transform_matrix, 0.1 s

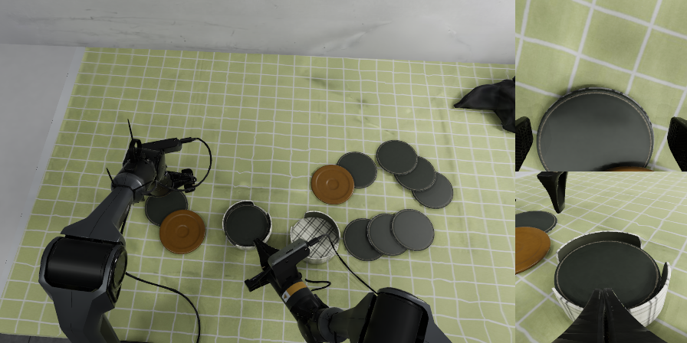R 255 44 45, 77 55 -32, 57 -82 -2, 0. L 376 275 33, 15 5 -99, 27 -96 -1, 98. Camera 17 44 931, 43 1 -90, 5 -100 1
right matrix: 0.276 0.573 0.771 0.255 0.167 -0.819 0.549 0.044 0.946 -0.023 -0.322 0.045; gripper: 0.000
left matrix: 0.951 0.271 0.149 0.376 0.266 -0.963 0.049 0.275 0.157 -0.007 -0.988 0.033; gripper: 0.098

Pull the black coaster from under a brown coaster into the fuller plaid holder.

right matrix: 0.337 0.588 0.735 0.244 0.243 -0.809 0.535 0.037 0.909 -0.002 -0.416 0.018
left matrix: 0.951 0.271 0.149 0.377 0.265 -0.963 0.057 0.275 0.159 -0.015 -0.987 0.033; gripper: 0.099
